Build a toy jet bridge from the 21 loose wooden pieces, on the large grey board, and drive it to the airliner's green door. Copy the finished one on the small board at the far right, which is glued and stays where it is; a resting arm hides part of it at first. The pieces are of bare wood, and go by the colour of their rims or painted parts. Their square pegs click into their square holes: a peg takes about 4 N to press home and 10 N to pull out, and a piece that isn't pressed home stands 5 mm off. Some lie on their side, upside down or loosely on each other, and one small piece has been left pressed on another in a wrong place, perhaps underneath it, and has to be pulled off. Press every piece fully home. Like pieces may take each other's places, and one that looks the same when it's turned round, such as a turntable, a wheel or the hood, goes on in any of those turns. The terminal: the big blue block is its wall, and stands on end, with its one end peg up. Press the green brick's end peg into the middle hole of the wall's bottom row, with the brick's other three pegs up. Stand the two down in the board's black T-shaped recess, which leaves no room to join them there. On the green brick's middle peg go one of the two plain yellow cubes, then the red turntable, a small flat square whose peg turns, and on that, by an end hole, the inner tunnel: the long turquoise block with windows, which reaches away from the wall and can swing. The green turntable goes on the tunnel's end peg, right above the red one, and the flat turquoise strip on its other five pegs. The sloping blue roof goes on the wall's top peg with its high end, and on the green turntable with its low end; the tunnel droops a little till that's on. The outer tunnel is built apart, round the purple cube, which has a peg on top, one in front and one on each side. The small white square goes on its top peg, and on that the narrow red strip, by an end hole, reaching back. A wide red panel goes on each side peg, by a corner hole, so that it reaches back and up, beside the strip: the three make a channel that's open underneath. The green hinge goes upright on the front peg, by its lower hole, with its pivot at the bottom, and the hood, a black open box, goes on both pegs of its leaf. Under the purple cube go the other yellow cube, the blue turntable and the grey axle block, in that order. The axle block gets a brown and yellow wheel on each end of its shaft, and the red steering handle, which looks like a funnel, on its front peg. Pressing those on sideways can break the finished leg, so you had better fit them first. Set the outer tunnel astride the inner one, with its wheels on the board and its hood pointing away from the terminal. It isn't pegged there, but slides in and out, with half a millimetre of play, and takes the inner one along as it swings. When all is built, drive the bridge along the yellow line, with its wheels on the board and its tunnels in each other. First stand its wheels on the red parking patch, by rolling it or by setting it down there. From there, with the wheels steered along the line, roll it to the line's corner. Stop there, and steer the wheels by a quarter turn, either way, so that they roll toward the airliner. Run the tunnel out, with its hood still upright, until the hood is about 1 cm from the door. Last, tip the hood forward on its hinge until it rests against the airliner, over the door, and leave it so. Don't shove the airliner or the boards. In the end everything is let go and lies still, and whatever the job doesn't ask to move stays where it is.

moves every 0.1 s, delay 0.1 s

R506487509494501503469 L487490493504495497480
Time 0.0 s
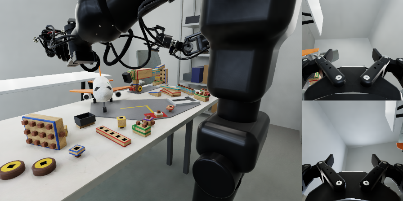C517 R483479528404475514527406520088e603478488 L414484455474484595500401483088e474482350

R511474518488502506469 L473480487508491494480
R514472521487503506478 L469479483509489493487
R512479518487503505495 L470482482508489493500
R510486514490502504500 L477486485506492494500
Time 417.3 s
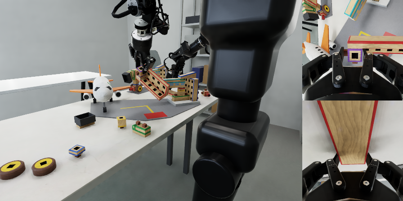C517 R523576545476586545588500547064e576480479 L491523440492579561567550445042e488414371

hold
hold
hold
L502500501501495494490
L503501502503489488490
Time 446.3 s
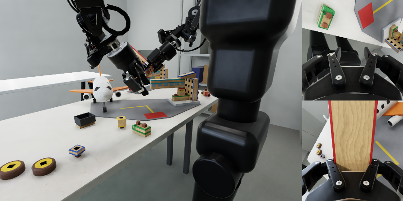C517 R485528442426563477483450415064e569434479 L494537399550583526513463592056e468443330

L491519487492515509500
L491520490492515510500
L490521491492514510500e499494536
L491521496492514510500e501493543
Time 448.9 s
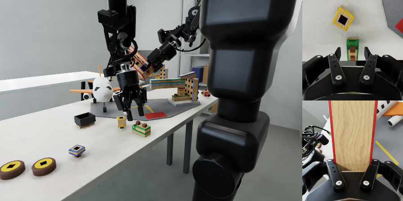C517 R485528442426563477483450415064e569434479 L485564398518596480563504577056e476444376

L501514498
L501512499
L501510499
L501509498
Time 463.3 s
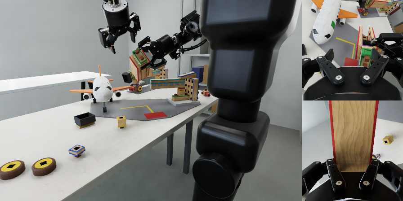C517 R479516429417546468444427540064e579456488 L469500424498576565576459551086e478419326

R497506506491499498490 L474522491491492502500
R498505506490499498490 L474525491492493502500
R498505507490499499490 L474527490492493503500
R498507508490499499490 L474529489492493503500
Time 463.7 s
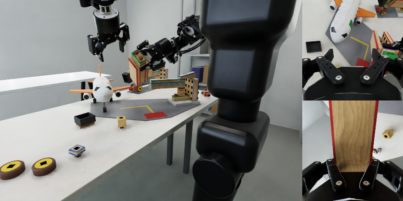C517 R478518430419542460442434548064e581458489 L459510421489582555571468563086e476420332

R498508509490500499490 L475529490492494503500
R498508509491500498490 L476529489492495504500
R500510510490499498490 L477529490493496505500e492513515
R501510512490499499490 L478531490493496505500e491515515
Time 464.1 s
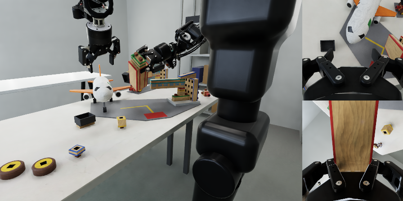C517 R478520432420537452440443556064e583462489 L448521417480586546568479570086e473423339

R502513514490499499490 L479531491493495504500
R501508509495500499490 L481532492494497504500
R500504504 L481533494495498505500
L482534493494497505500
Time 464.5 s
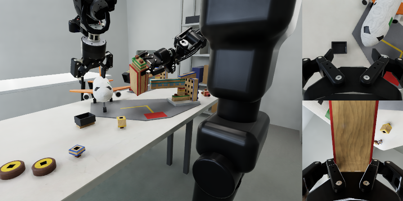C517 R478523436421534449439448560064e585466489 L440533415471587539566488574086e470429346

L485535493495498504500
L487535495496499504500
L489532495496499503500
L493523496497499502500
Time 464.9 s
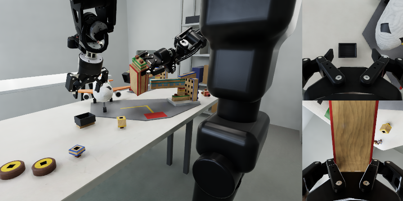C517 R478523435421534449439448560064e585466489 L434546414466588534565496576086e468437352

L495519497
L496517498498500501500
L497516498
L497512499499500502500
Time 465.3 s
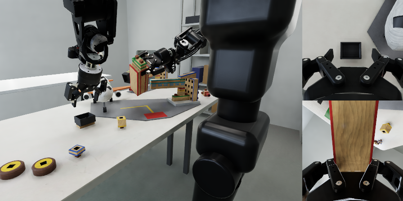C517 R478523435421534449439448560064e585465489 L432553413464588532565499576086e468443356

L497510499
L498509499
L498508499
L498508499
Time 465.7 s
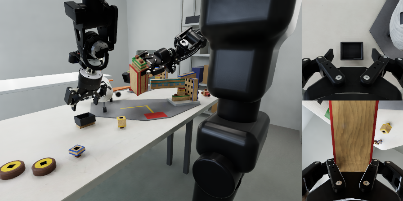C517 R478523435421534449439448560064e585465489 L432556413463587532565500576086e468446357

L497508499
L498505499
L499502499
hold
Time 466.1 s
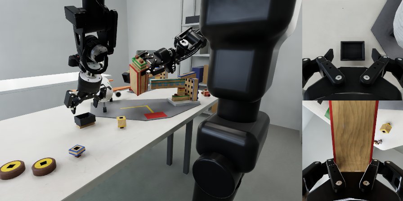C517 R478523435421534449439448560064e585465489 L431558413463587532565500576086e468448358

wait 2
L497509501499500501500
L496516503
L499516503
L499513502
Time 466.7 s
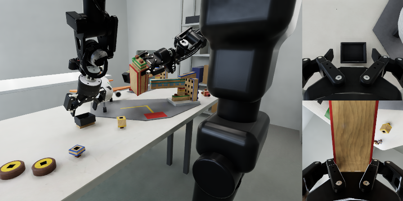C517 R478523435421534449439448560064e585465489 L430562414462587531565501576086e468452359

L499512501
L499510501
L499509501
L499505500
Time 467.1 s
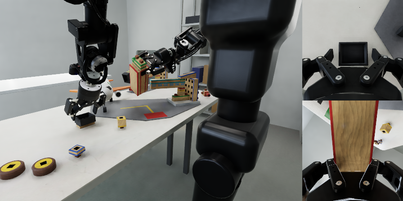C517 R478523435421534449439448560064e585465489 L429566414462587531565501576086e469456361

L500506500
L499507501
L500508501
L500505500500499500460
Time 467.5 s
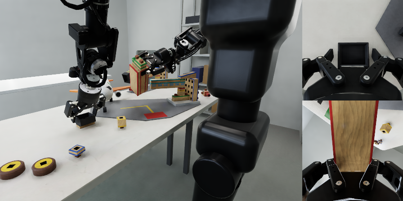C517 R478523435421534449439448560064e585465489 L429569415462587531565501576081e469458362

L501502500500500500460
L500500500500500500460
L500500500500500500460
L500500499500500500460
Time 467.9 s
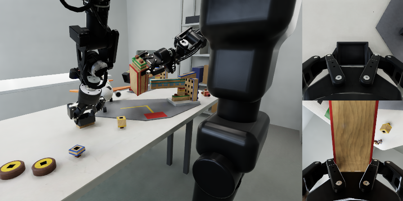C517 R478523435421534449439448560064e585465489 L429569415462587531564501576064e469459362

L500500499499500500460
hold
hold
hold
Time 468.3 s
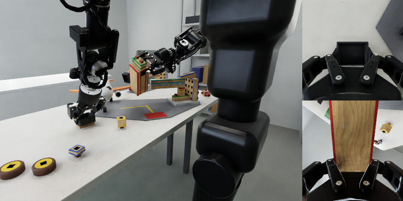C517 R478523435421534449439448560064e585465489 L430568415462587530565501576064e469456361

hold
R500497498 L499485500
R501495497 L498470500501501500490
R501495498 L494469501
R500497501 L490470498502503502490
R499498501 L488467498502507503490
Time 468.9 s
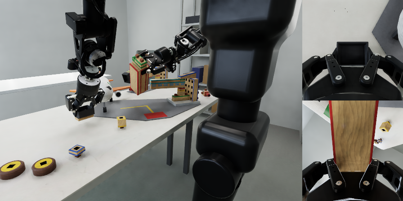C517 R479522434421534449439448560064e585465489 L428557415463586534568501573064e468448358

L484463498503508504490
L485462500504509504490
L487462501504509504490
L488462502504509504490
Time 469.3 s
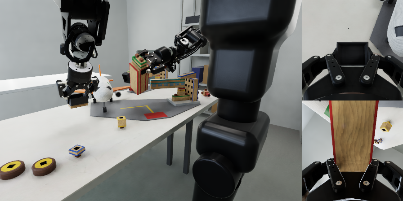C517 R479522434421534449439448560064e585465489 L424544415463583542576501565064e468440353

L492462504504511504490
L495462506504512504490
L497467506504510504490
L501467508504511504490
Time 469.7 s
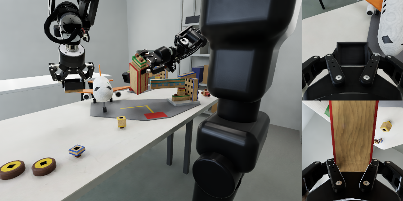C517 R479522434421534449439448560064e585465489 L423530418467579551586503551064e469433348

L505465510504513504490
L504472509503510504490e503490486
L507474509503510504490e503491487
L513471511504513504490
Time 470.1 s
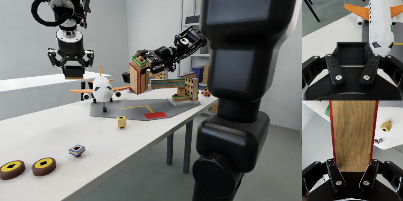C517 R479522434421534449439448560064e585465489 L427519421472576559593506536064e471428343

L509475509503510503490
L512477508503511504490
L518475510503514505490
L513480509502510503490
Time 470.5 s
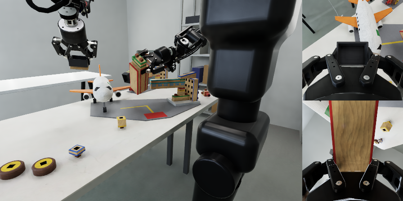C517 R479522434421534449439448560064e585465489 L434508425481572567598510517064e473423340

L515480507502511503490
L521477507502515505490
L515481506502510503490
L517483505501510503490
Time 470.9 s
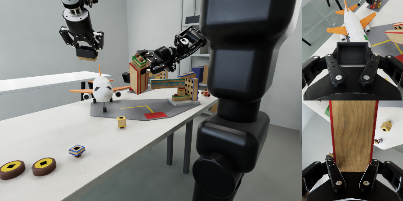C517 R479522434421534449439448560064e585465489 L442501427489570571599515501064e475420338

L525481505501514505490
L518484505502510504490
L519485503501511503490
L527484502500515505490
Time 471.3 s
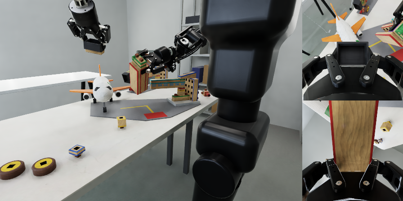C517 R479522434421534449439448560064e585465489 L450497428496569572597519487064e476417337

L519487503501510504490e503498492
L521490502501510503490e502499492
L529491502500514504490
L523492503501511503490
